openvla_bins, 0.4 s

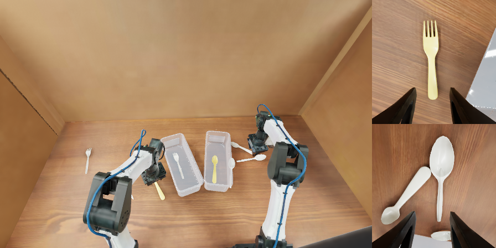R 358 144 963, -1 64 77, 16 76 -63, 42. L -143 267 854, 0 64 77, 87 -38 31, 42. Camera 891, 1 -66 -75

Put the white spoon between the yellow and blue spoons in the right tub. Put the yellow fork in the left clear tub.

127 144 147 128 128 127 113 128 145 145 126 127 128 113
